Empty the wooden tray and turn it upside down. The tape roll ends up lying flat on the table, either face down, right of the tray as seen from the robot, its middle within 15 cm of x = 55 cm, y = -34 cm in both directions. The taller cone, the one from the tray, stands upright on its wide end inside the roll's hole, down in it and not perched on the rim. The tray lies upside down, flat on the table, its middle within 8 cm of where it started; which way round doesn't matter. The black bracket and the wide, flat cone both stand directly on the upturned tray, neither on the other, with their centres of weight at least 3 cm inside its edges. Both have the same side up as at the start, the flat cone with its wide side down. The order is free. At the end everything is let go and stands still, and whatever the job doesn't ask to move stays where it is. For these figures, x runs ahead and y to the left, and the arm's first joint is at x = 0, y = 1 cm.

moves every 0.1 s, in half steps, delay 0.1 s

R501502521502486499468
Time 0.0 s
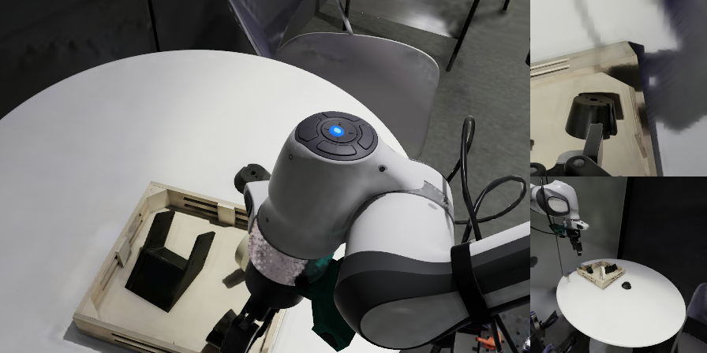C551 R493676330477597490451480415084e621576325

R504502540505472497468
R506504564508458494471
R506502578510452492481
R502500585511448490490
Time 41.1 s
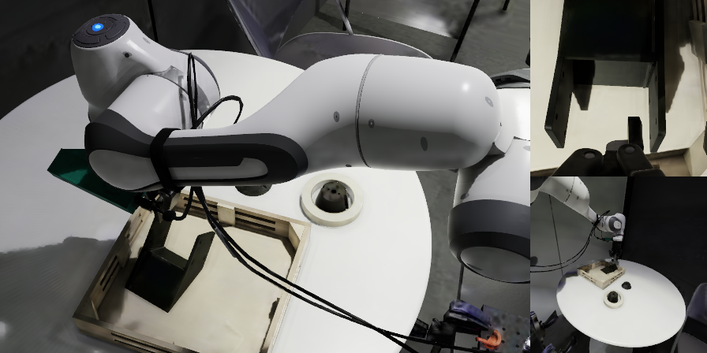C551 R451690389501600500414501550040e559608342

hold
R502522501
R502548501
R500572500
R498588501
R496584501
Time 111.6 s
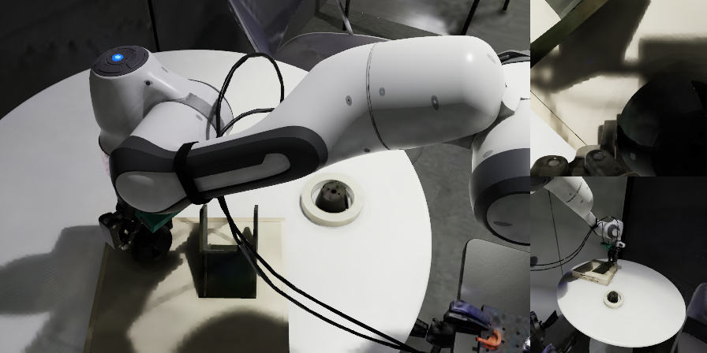C551 R450700381496600492433491426069e563605349

R483534495
R483530495
R485524496
R485518496
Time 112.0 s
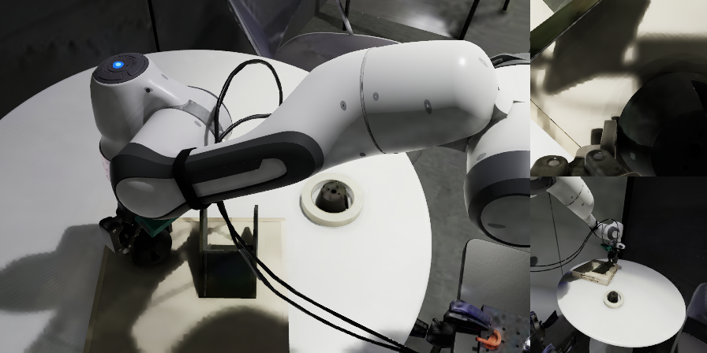C551 R449703381496600492433491426069e563606349

R485514494501498504516
R485514494501498504516
R485514494501498504516
R486512496501498504509
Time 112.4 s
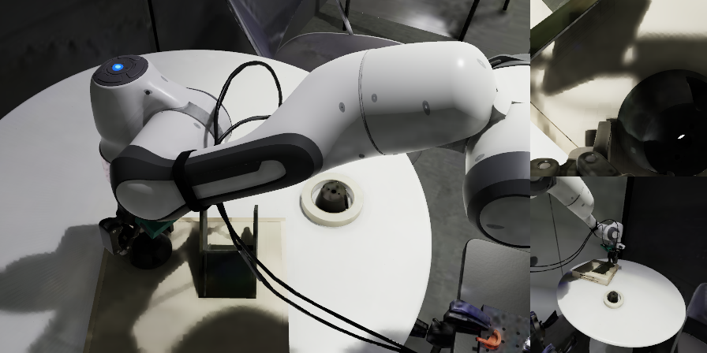C551 R449703381496600492433491426084e563606349

R486512496
R486512496
R486512496
R486512496
R489514495
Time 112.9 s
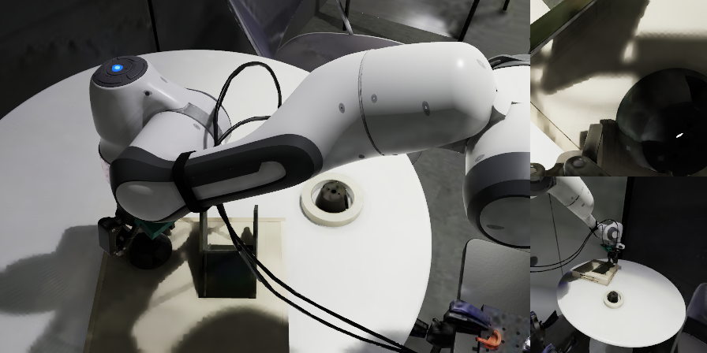C551 R449703381495600492434491426084e562607349

R493512496
R496508499
hold
hold
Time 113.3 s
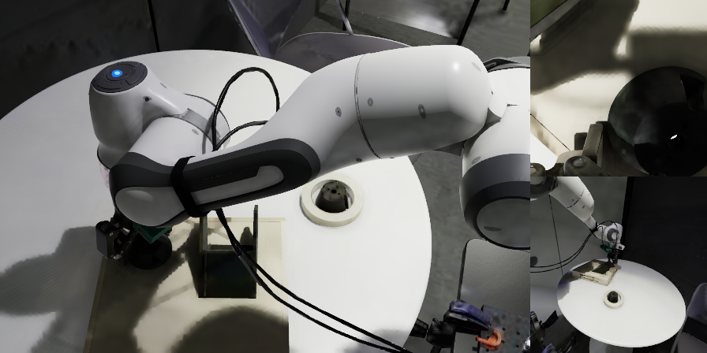C551 R448705381494600492434490425084e562607349

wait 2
R500476500
R500452500
R502416501
R507388498
R514386495
